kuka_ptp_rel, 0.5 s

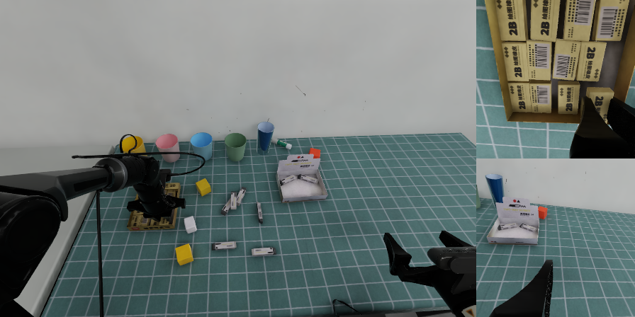R joints -5 1 0 -1 23 -7, 177 -318 177, 93 -10 -35, -5 -99 15, 100. L joints -10 104 -58 2 45 -14, 314 248 33, 1 -1 -100, 3 -100 1, 20. Camera 25 49 603, 66 -3 -75, -3 -100 1

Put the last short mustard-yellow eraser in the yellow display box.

L: PTP_REL {A1 0.49, A2 1.36, A3 0.88, A4 0.04, A5 -2.21, A6 0.44}
L: GRIP(14.4)
